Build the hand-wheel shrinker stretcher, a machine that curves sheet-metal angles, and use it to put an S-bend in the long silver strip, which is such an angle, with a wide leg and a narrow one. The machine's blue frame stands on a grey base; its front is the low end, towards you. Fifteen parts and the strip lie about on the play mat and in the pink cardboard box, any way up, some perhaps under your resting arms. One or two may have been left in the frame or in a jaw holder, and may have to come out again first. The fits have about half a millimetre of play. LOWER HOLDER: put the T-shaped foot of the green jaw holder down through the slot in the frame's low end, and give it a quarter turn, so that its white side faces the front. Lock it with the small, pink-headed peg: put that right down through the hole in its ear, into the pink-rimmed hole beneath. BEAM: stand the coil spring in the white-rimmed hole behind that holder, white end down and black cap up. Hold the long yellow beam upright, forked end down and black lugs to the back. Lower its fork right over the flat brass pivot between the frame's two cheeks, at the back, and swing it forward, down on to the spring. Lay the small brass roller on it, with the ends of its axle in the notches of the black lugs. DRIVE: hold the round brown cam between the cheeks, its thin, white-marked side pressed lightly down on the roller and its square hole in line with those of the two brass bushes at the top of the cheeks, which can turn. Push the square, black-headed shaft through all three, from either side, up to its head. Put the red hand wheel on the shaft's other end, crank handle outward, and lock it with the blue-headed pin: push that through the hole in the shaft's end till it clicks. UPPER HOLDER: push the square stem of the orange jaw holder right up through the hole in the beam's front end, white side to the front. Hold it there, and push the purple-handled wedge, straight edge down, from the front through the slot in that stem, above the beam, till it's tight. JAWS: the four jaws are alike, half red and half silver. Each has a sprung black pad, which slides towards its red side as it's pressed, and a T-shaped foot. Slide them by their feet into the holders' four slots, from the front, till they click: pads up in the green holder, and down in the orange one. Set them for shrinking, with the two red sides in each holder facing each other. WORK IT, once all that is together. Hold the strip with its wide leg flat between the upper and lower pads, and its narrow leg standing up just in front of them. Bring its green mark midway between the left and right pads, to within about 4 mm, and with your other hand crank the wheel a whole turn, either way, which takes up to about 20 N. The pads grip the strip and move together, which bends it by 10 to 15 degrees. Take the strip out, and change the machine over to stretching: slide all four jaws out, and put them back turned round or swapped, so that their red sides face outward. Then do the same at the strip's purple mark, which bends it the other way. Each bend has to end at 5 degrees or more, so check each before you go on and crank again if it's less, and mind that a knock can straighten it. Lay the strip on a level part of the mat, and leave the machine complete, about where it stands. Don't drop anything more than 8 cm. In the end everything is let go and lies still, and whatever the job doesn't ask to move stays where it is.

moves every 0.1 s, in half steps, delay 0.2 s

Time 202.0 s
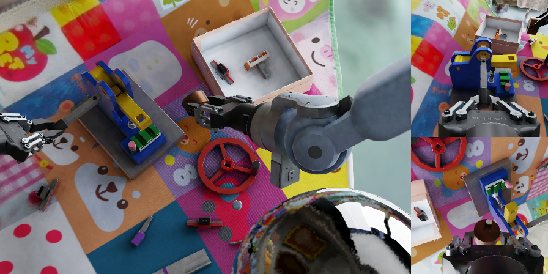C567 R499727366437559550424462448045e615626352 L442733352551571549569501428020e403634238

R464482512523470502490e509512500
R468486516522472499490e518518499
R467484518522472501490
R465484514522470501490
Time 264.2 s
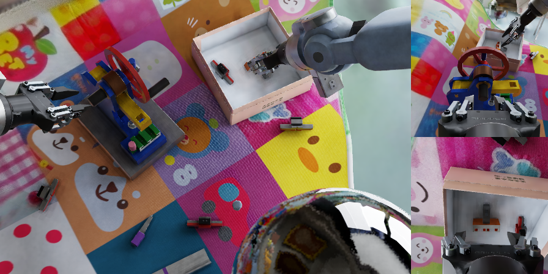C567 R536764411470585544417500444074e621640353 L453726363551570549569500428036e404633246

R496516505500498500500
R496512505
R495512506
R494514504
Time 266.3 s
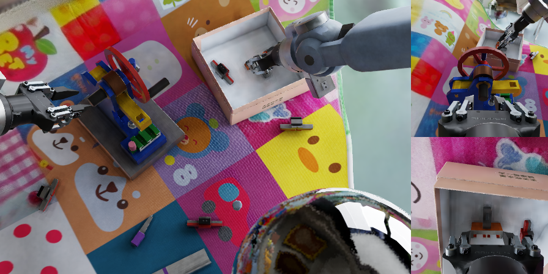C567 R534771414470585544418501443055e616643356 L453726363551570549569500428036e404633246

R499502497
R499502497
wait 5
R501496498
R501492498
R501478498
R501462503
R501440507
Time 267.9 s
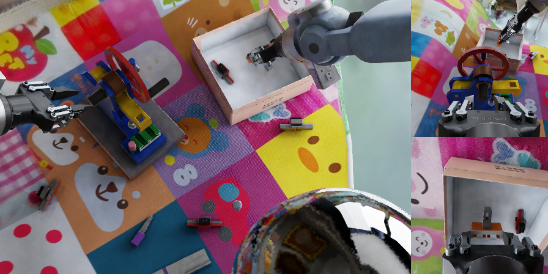C567 R534757413471585543418501443055e622636352 L453726363551570549569500428036e404633246

R502408492490514511490
R504434491485520517490
R503458493482522520490
R506474492480524519490
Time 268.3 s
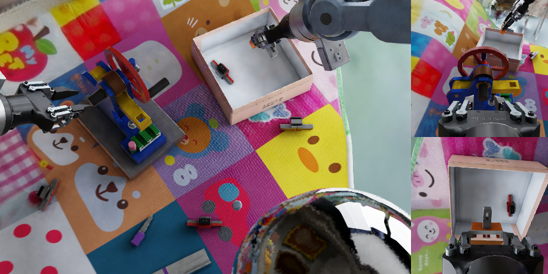C567 R535741411468586539414491450055e629632346 L453726363551570549569500428036e404633246

R507472494481526522490
R510474493483526523490
R512478492483526523490
R508482488483526523490
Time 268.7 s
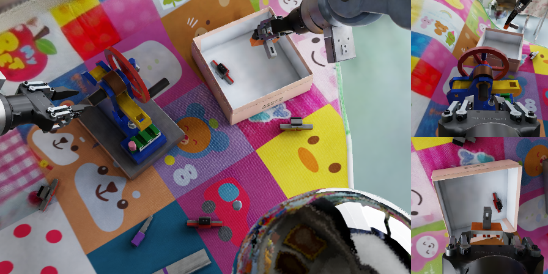C567 R536738408462587531409471469055e636633342 L453726363551570549569500428036e404633246

R509482486484524526490
R510484483484524526490
R508486482486526526490
R507488479486524526490
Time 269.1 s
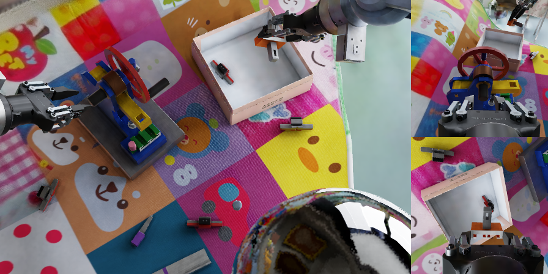C567 R539736404452583528412453491055e644638335 L453726363551570549569500428036e404633246

R508490477485524528490
R509492480487524527490
R508496477487524527490
R510498474486524529490
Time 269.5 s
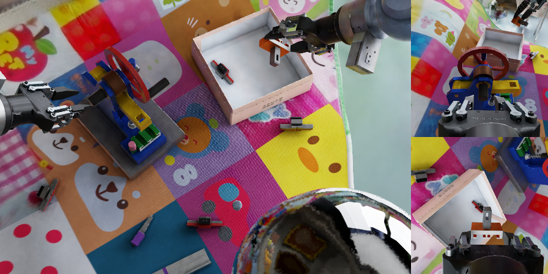C567 R540734400442576529423437511055e652645327 L453726363551570549569500428036e404633246

R512500475486524529490
R510502474487526527490
R510502474487526527490
R509502471487524527490
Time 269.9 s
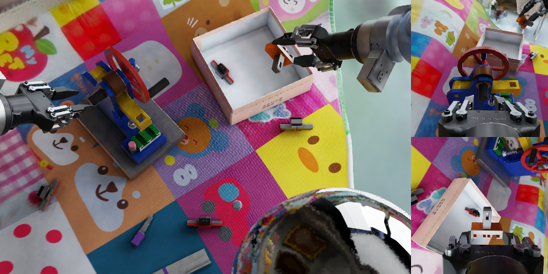C567 R543734395434567534441426530055e659652316 L453726363551570549569500428036e404633246

R513504473489524528490
R511506472489526528490
R511510472488526530490
R509508471489526528490
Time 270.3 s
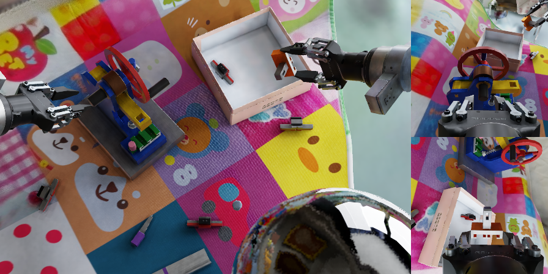C567 R546735390428556541463419546055e664658306 L453726363551570549569500428036e404633246

R513512473490526526490
R509510471489526528490
R513512473489526528490
R513514473489526528490
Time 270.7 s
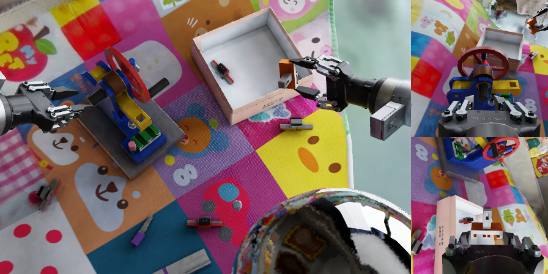C567 R548737385427545551490418556055e666661297 L453726363551570549569500428036e404633246

R512516475489526528490
R510516474490526526490
R511514476490526526490
R509516476489526528490
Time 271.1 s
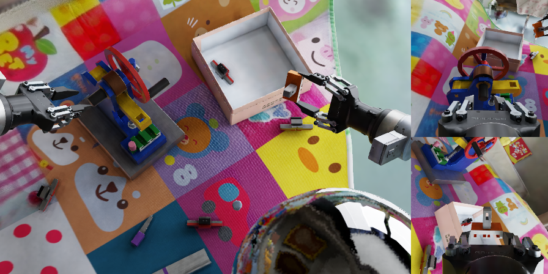C567 R551741380430534562517423561055e667664294 L453726363551570549569500428036e404633246

R509516476491526529490e497538488
R508516477492526527490e497560459
R507518479490528526490
R508516482489528528490
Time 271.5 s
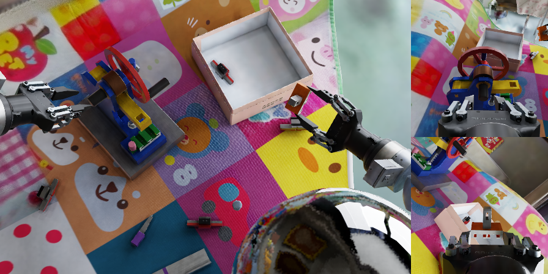C567 R553745375437526573542433561055e666671289 L453726363551570549569500428036e404633246

R507516481491526529490
R508518484492528527490
R509524485490528526490
R509522486490526526490
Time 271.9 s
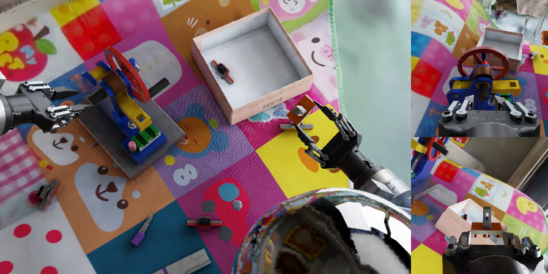C567 R555749370448521583566448555055e664685276 L453726363551570549569500428036e404633246

R510522487488528525490
R510524487487528527490
R508524488487526527490
R507528490488526525490
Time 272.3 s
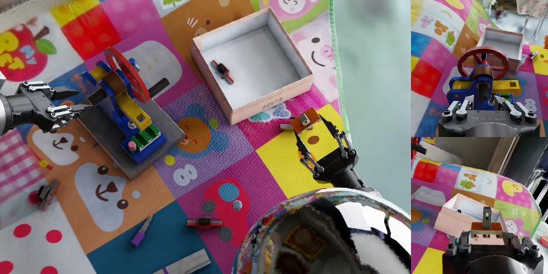C567 R557753367459520589581464546055e659695264 L453726363551570549569500428036e404633246

R507528490488528525490e451550440
R507530490486528526490e448546441
R506530492486526526490
R505536494492518518490
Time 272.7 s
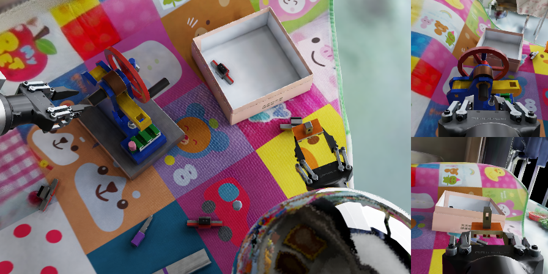C567 R559760364474524594595487529055e650705253 L453726363551570549569500428036e404633246

R503540495495510511490
R504542495497508507490
R501532498497506505490
R501528498
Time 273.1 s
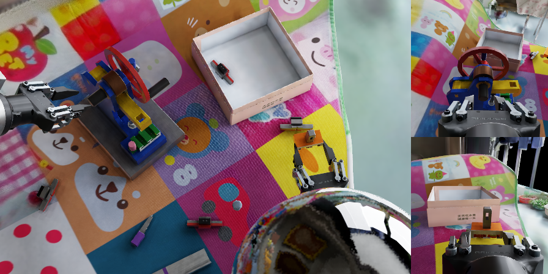C567 R560768363481526595598498520055e644710247 L453726363551570549569500428036e404633246

R500518500498502504490
R497516501e485510491
R496512503e485510491
R500510504
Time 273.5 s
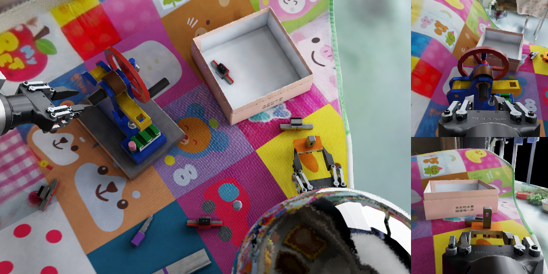C567 R560772362482528594598500519055e642712246 L453726363551570549569500427036e404633246

R500508504
R498508504
R496508503
R496504503
